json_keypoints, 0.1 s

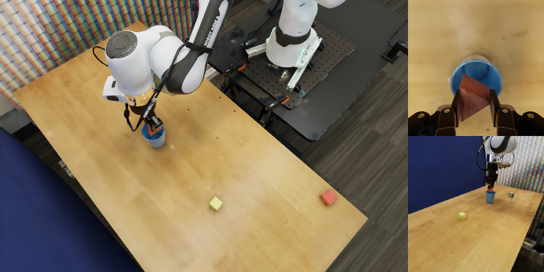R 597 -60 125, -1 0 -100, -3 -100 0, 35. Camera 763 373 892, -30 -34 -89, -74 67 0
{"arm": {"points": [599.1, -60.1, 245.1, 598.2, -32.9, 125.1, 596.6, -87.9, 125.2]}}

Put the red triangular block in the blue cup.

{"arm": {"points": [601.8, -61.1, 214.0, 601.4, -51.6, 94.0, 600.8, -71.6, 94.0]}}
